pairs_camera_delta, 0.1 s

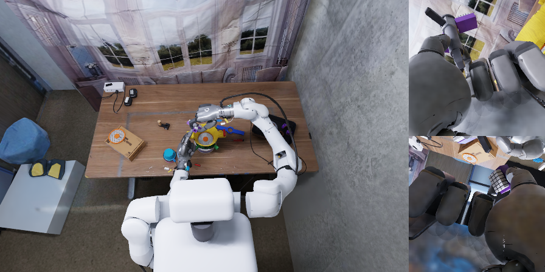R -45 -34 1122, -42 48 77, 86 47 18, 18, tips -47 -153 229, -47 -180 231, -17 -148 130, 6 -146 128, 25 -145 122. L -78 -14 1218, 62 -76 -20, 0 -26 97, 17, tips -75 152 217, -76 177 217, -37 148 124, -17 150 123, 3 155 118. Camera 1335, -1 -46 -89

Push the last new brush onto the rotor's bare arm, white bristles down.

R: position x=+0 y=-3 z=+7 grip=-18 index index_x=+0 index_y=+0 index_z=+0 middle middle_x=+0 middle_y=+0 middle_z=+0 ring ring_x=+0 ring_y=+0 ring_z=+0 | L: position x=+0 y=+0 z=+0 grip=-17 thumb thumb_x=+0 thumb_y=+0 thumb_z=+0 middle middle_x=+0 middle_y=+0 middle_z=+0 ring ring_x=+0 ring_y=+0 ring_z=+0
